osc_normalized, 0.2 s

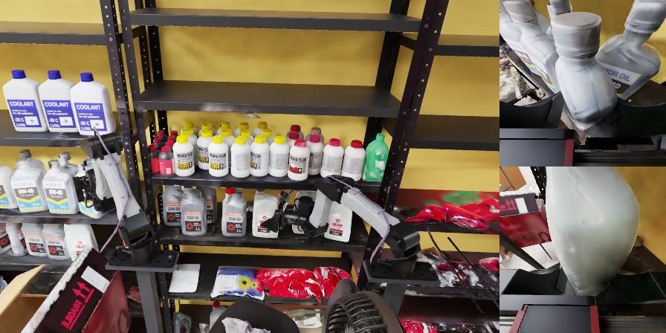R 419 11 73, 30 95 -6, 95 -30 -2, 60. L 349 721 244, 76 65 -10, 65 -76 -1, 77. Camera -806 45 986, 88 3 -47, 4 -100 2

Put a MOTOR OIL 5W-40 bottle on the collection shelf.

[0.000, 0.000, 0.000, 0.000, 0.000, 0.000, 0.53, 0.000, -0.003, 0.000, 0.003, -0.003, -0.004, 0.12]
